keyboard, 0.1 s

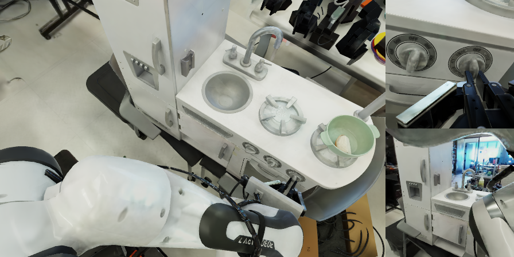R 290 725 161, 64 39 66, 77 -26 -59, 12. Camera 937, 0 91 42, 100 0 0

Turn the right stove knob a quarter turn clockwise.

> i5 e2 j5 x12
